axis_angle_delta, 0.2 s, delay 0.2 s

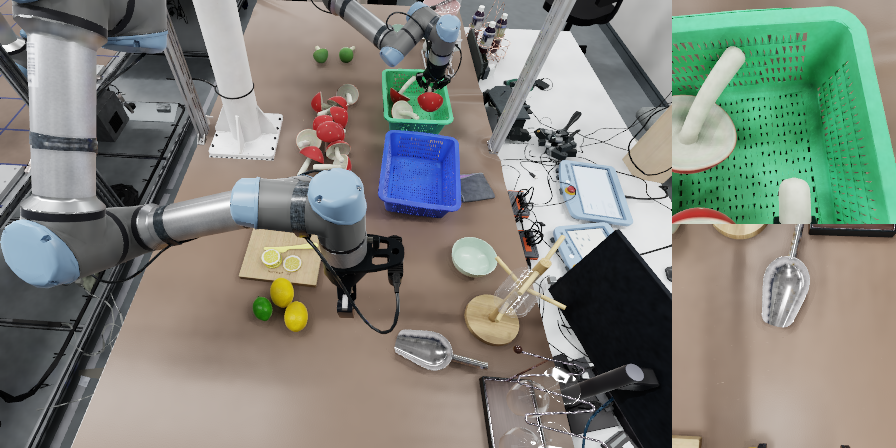R 434 -835 332, 10 -6 -99, -1 -100 5, 52. L 724 166 129, 2 25 -97, 100 -9 0, 19. Camera 420 -1130 1011, -3 57 -82, 100 6 1

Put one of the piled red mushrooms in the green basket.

right position: 0.0 0.0 0.0; rotation: 0.73 0.08 -0.68 0.1; gripper: 5.2
left position: -0.4 0.9 -2.9; rotation: 0.67 0.62 0.40 0.3; gripper: 0.0
